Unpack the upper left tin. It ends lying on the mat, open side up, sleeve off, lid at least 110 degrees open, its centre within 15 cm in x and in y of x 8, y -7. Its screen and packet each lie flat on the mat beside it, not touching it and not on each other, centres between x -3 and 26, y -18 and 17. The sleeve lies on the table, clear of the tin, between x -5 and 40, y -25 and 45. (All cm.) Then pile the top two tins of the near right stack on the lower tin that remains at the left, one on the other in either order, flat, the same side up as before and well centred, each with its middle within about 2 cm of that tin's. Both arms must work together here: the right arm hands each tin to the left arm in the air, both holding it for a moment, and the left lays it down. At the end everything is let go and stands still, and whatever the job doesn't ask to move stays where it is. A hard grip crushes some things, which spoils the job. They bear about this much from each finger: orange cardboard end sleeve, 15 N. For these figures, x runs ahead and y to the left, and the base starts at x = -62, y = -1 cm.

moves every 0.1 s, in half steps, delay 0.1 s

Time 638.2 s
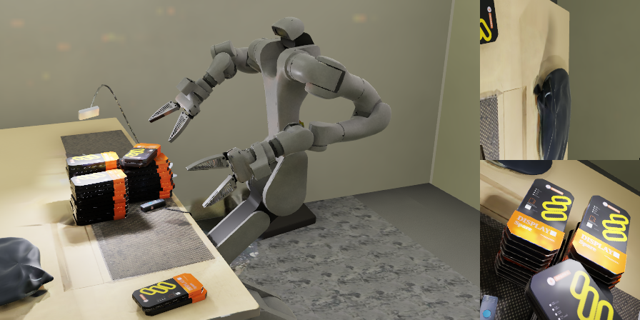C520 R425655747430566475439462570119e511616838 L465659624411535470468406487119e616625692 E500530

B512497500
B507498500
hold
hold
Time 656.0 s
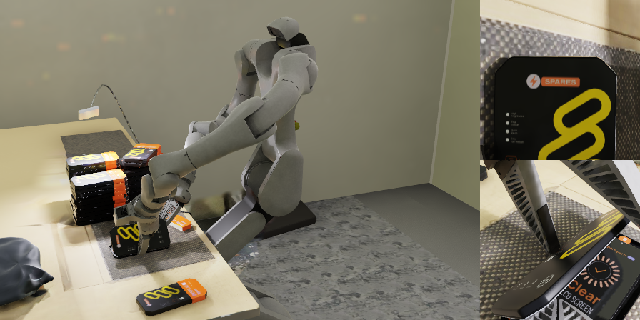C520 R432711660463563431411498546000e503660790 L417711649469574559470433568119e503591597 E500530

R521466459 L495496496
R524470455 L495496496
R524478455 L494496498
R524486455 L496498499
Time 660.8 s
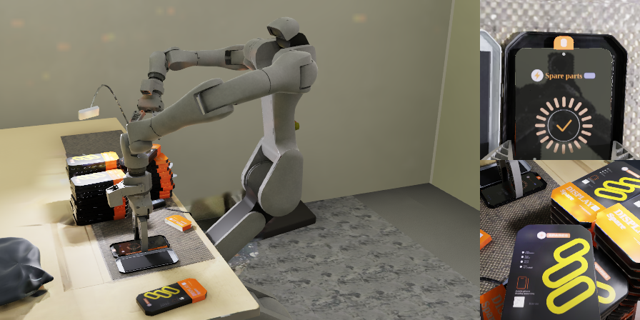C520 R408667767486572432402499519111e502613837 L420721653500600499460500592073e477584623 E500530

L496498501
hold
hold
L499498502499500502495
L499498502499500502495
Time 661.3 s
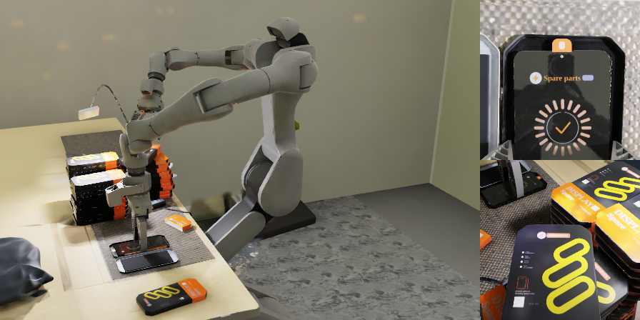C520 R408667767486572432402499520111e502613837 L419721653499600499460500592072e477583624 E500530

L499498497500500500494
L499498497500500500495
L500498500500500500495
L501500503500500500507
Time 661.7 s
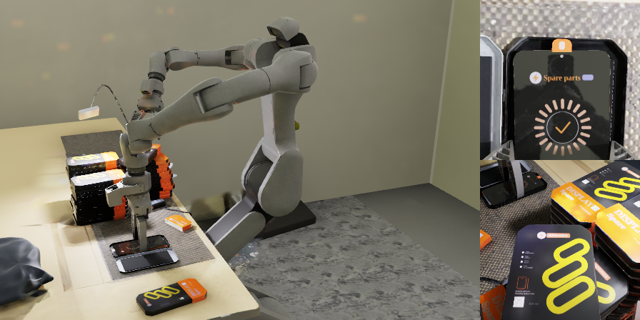C520 R408667767486572432402499520111e502613837 L419721653499600499460500592071e477583624 E500530

hold
hold
hold
L500494500
L500490500
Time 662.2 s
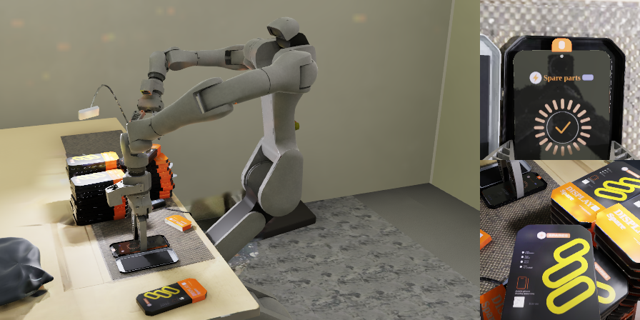C520 R408667767486572432402499519111e502613837 L419721654499600499460500592071e477582624 E500530

L497476508
L497462514
L484474558500502500500
L473490594500504500500
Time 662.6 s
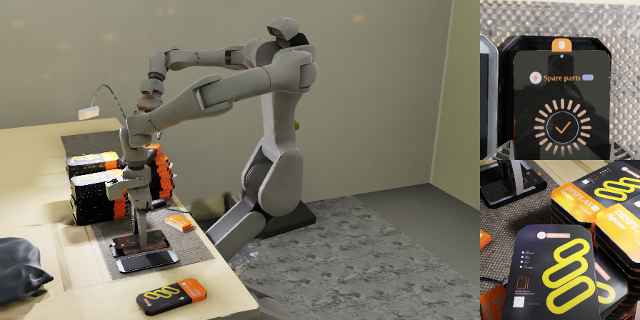C520 R408667767486572432402499519111e502613837 L418715658499600499460500592071e476581627 E500530

L473504620
L475508619500506500500
L486528582
L496544543
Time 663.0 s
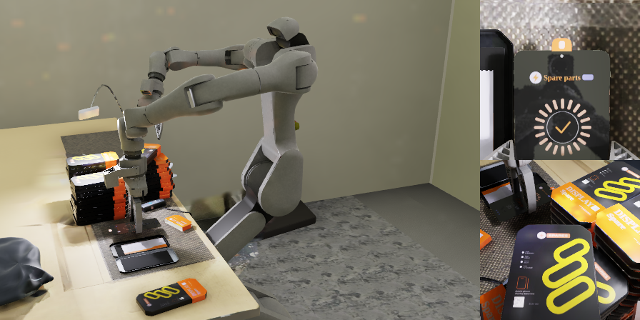C520 R408667767486572432402499519111e502613837 L412716677498600500463500593071e471584638 E500530

L501538515
L506524506
L504512501500500500514
L503506499500500500510
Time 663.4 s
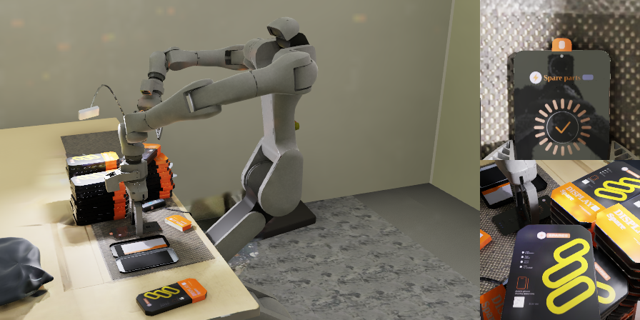C520 R408667767486572432402499519111e502613837 L412722681499600500463500593075e470588644 E500530

L501504498498500499505
L501504498e501512498
L503504497e502510494
L508506496
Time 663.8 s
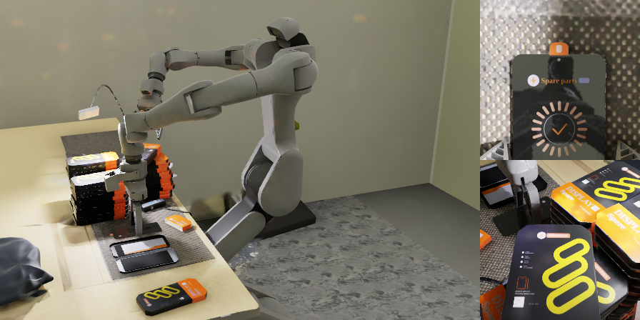C520 R408667767486572432402499519111e502613837 L412722681498600499463500593080e470589644 E500530

L503502497
hold
hold
L501484498
L501468498
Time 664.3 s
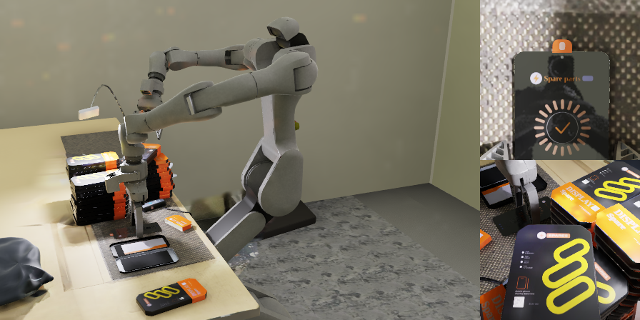C520 R408667767486572432402499519111e502613837 L413722681499600499463501593080e471588641 E500530

L511464463502500501495
L521470423501498503495
L525482386499496504490
L528488376499496504491
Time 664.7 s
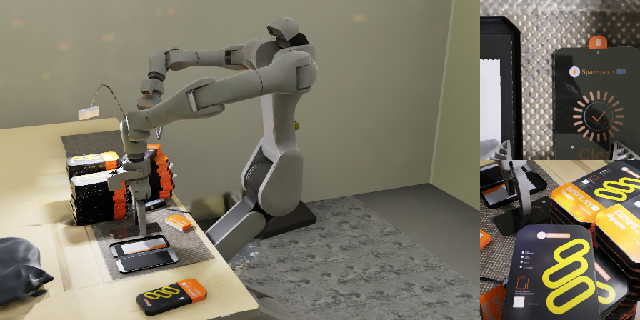C520 R408667767486572432402499519111e502613837 L418717668499600499464501593071e474584631 E500530

L519498409
L510508446
L503506480
L500502494
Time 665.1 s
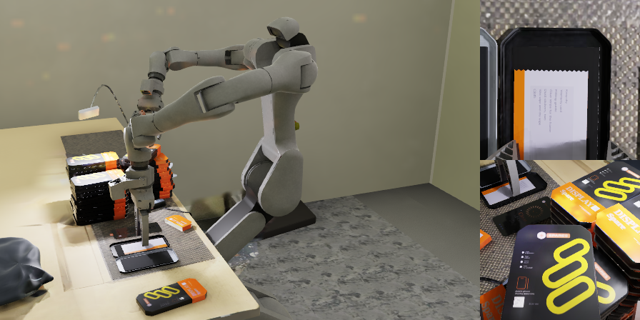C520 R408667767486572432402499519111e502613837 L421718655498600498462501593066e478582621 E500530

L497500501
L497498501
L497498501
L496498501
L497498503
L497498501
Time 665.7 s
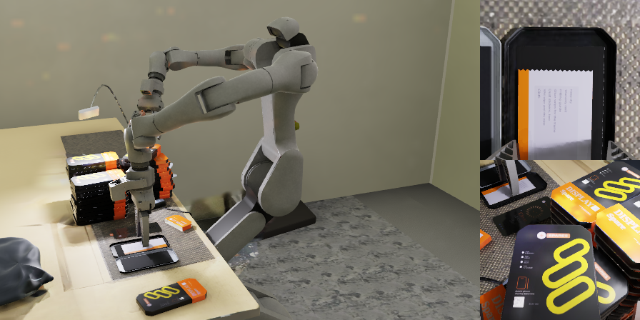C520 R408667767486572432402499519111e502613837 L421718655498600499462500593066e479582620 E500530

hold
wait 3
L504508495501500498500
L510516491504502495500
L508516494
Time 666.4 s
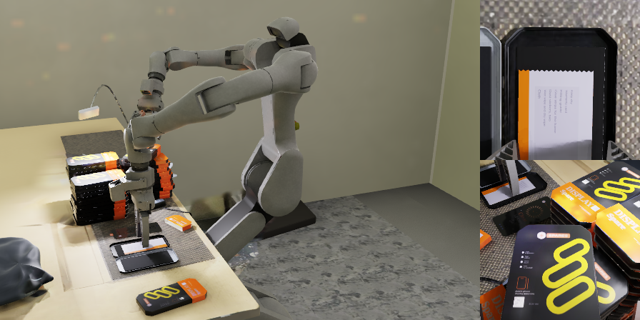C520 R408667767486572432402499519111e502613837 L422719654499600500463500593066e479582621 E500530

L504516499
L503510499e493492514
L503506497e493488513
L494494498
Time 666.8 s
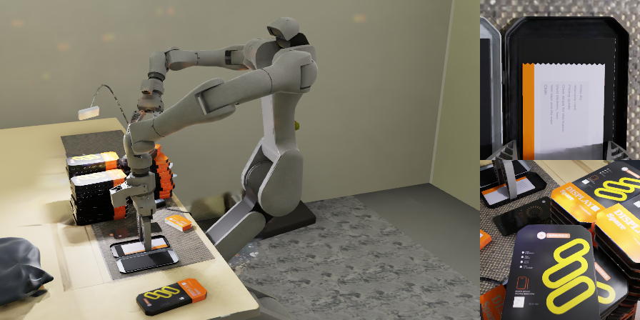C520 R408667767486572432402499519111e502613837 L423721653501600500463500593066e478583621 E500530

L497498497
L501504498
L500508500
L500506500
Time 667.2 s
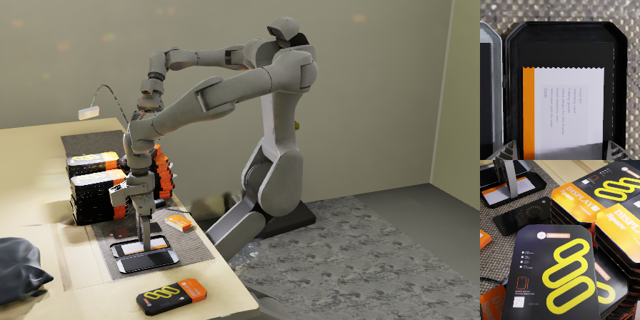C520 R408667767486572432402499519111e502613837 L423721653500600501463499593066e478582622 E500530

L499504497
hold
hold
hold
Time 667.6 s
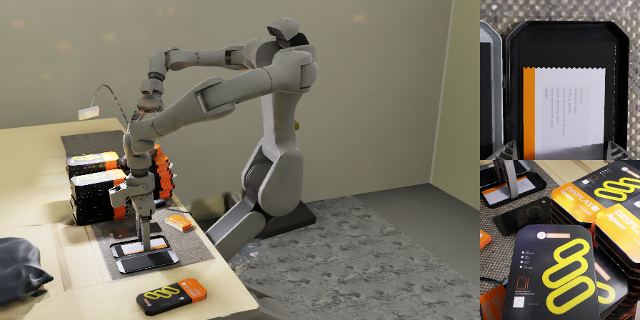C520 R408667767486572432402499519111e502613837 L422722653500600501463499593066e478582622 E500530

hold
L502502501500500500495
L502502501500500500495
L502502501500500500494
L501502503500500500494
L501502503500500500494
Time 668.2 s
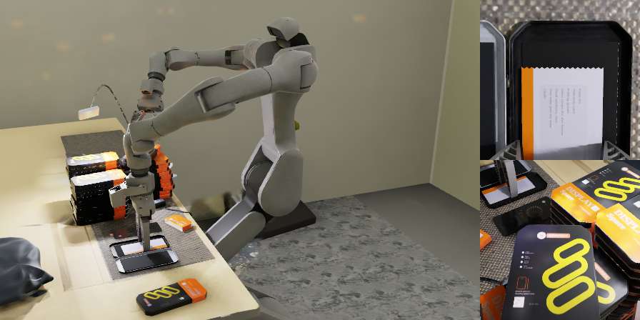C520 R408667767486572432402499519111e502613837 L422722653500600500463500593060e478582622 E500530

L501502503500500500494
L502502501500500500495
L502502501500500500507
hold
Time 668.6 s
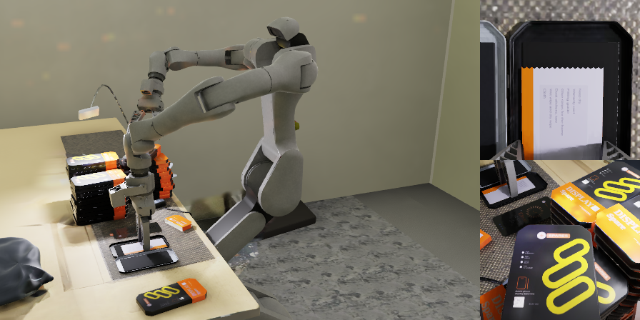C520 R408667767486572432402499519111e502613837 L422722653500600500463500593059e478582622 E500530

hold
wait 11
L502496501
L502492501
L504474499500506500500
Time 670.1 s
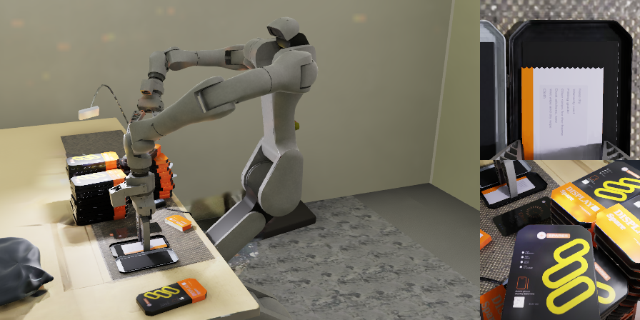C520 R408667767486572432402499519111e502613837 L422721653500600500463500593059e478582622 E500530

L509458499500510500500
L531466496500534500500
L549482494500558500500
L561492496501568498500e510470489
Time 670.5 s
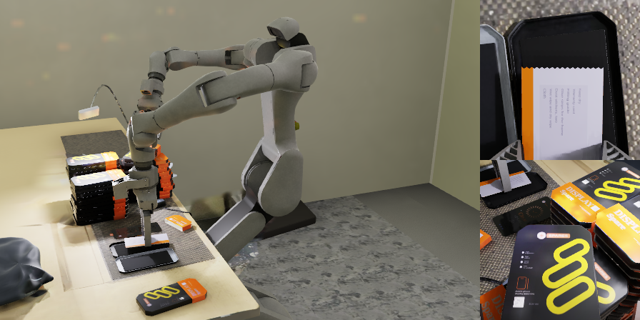C520 R408667767486572432402499519111e502613837 L427716652499600500487500599059e480577619 E500530

L563494497501568498500e513476486
L562492498501568498500
L563494501501568498500
L563494501501568498500
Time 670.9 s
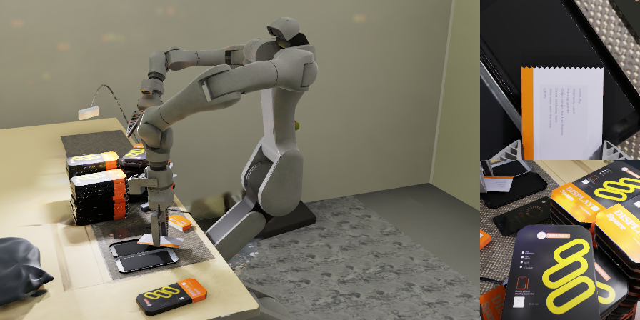C520 R408667767486572432402499519111e502613837 L437716651499600499530501595059e483573615 E500530

L565494502501568496500
L568494500501568496500e528496468
L566496500501568498500e530492468
L572502500501566496500
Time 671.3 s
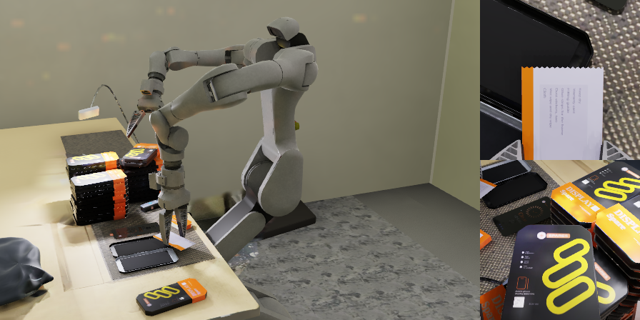C520 R408667767486572432402499519111e502613837 L450715650499600499577501564059e487571610 E500530

L570502499501566496500
L544520503503544499500
L521536507503520499500
L509532505502506501500
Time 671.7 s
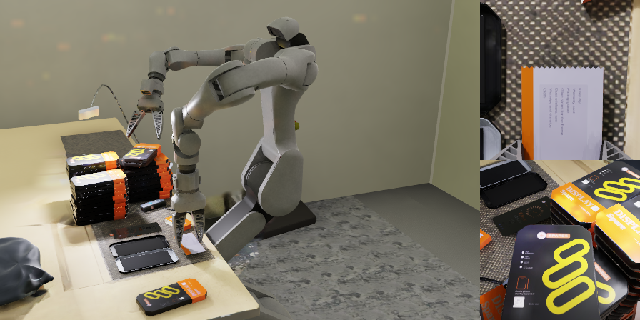C520 R408667767486572432402499519111e502613837 L459720650500600500593500536059e490570608 E500530

L505520504
L499510502500500500514
L500504500500500500514
L500502500500500500509
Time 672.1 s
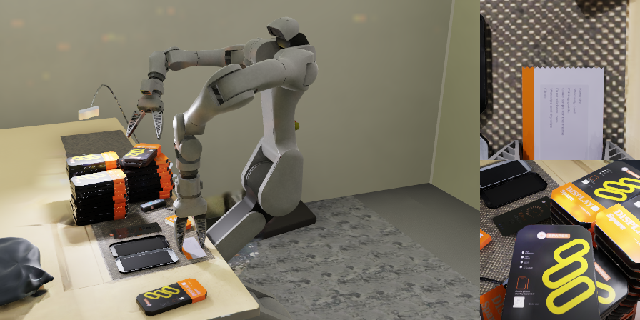C520 R408667767486572432402499519111e502613837 L459722650500600500593500536070e489572608 E500530

hold
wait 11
R501504479 L502486501
R502508458500502500500 L502470501
R504538459 L497452480502484501540
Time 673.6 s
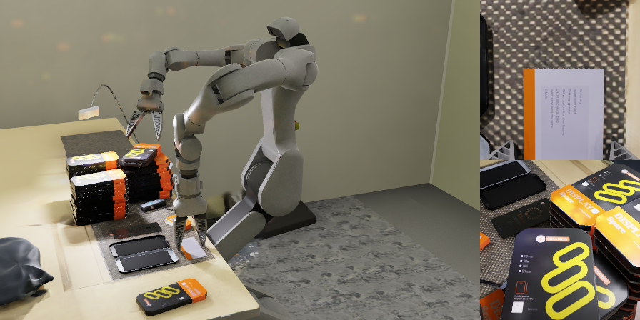C520 R408668763485572432402498520111e502613837 L460720650500600500593500536071e491570606 E500530

R504564470499502497500 L489442460501466504540
R500544483 L477448433499448508529
R496516494e497492501 L474458417501438509511
R494504498499500502491e497492501 L473464408503434510506
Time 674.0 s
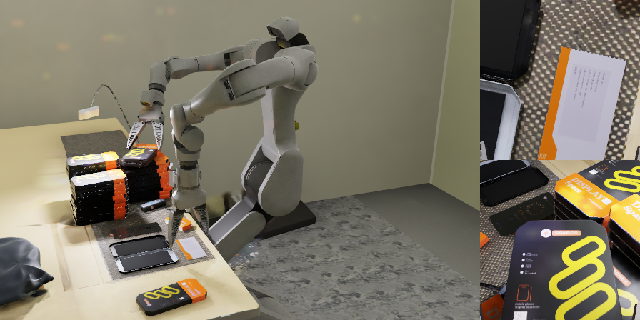C520 R408677759485572432402500521111e503613837 L457710641497600502577502564116e501567600 E500530

R499506502500500500491 L473464408503432510500
R499502502500500500483 L473462408500432511500
R500502500501500498483 L470460409500432511500
R500502500501500498483 L468460410502432511500
